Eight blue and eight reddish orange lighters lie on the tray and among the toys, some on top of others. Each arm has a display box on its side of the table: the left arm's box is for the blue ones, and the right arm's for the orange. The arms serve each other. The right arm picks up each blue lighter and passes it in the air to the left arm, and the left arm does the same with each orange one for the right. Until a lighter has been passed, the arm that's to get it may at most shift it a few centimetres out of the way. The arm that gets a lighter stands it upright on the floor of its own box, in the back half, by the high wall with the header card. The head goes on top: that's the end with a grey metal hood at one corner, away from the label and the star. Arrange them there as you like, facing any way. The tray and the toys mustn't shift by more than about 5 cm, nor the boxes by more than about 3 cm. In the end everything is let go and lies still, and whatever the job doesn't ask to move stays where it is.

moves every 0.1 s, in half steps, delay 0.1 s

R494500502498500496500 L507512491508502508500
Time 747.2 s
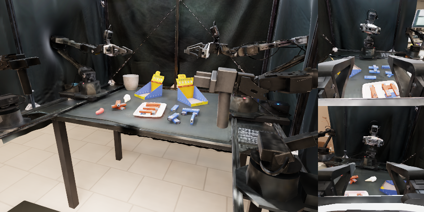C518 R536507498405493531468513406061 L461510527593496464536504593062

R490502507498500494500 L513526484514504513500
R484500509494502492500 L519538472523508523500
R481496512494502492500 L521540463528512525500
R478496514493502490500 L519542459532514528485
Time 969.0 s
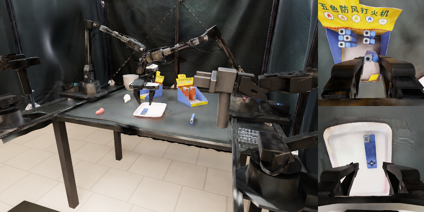C518 R484577486500600500597500477046 L491563566527594521435502576024

R505510487499486498500 L505516517
R505506487499488498500 L503512516
R505500487499492498500 L499508513
R507496486 L498504512
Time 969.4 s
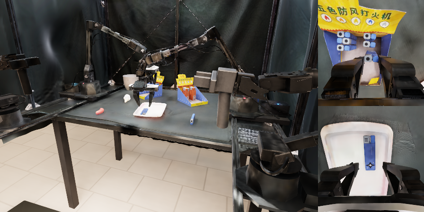C518 R483579486500600500598500483046 L493565567527594521434502575024

R507496486 L498502512
R507494486 L496502511
R507494486 L496502511
R506494489 L496502511
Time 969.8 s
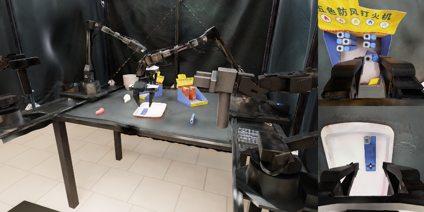C518 R484579485501600499599499484046 L493565568527594521434502575024

R504494494 L495502509
R501492497 L496502506
R500492500 L497502503
R498492501
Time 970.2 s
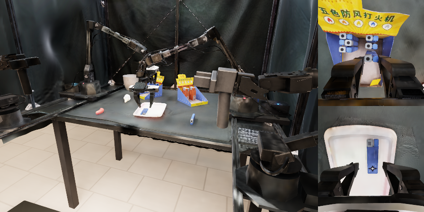C518 R484580484502600499599498485046 L492565569527594521434502575024

R498494501
R498496501
hold
hold
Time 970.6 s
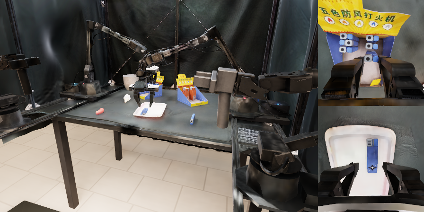C518 R484579484501600499599499485046 L492566569527594521434502575024

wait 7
R500508500 L501512502
R500518500 L503520503
R500522500500498500500 L503526503
R503522501 L499520503
R504524500 L498516501
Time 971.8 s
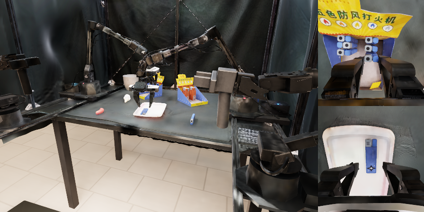C518 R483580484499600499599501485046 L494568569527594521435502576024

R504530500 L498514501
R506532499 L499514503
R508536499 L500514504
R506534499 L499512503
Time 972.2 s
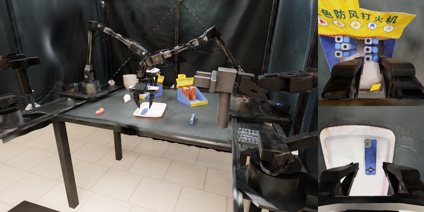C518 R483582484499600499599501485046 L494570570527594521435502576024

R506530499 L498508501
R507524501 L498504501
R508520499 L498506501
R508518499 L498506501
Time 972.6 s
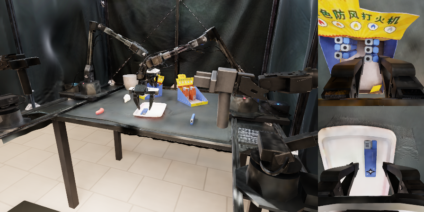C518 R483583484499600499599501486046 L494570570527594522435502576024

R507518501 L497502499
R507518501
R506514499
R503508501
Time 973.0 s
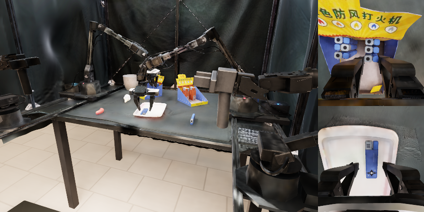C518 R484584484500600499599500486046 L494571570527594522434502575024

R503506501
hold
hold
hold
